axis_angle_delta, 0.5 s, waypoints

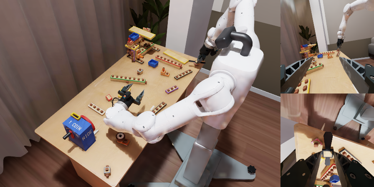R 290 -516 62, 30 12 -94, -35 94 1, 30. L 454 62 153, 5 -100 8, -98 -6 -17, 77. Camera -79 816 1036, 39 -58 -71, -83 -56 0

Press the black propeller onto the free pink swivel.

right position: -0.2 -0.3 0.0; rotation: -0.16 -0.06 0.99 1.1; gripper: 0.0
left position: 0.0 0.0 0.0; rotation: 0.69 -0.44 0.57 0.1; gripper: 7.7
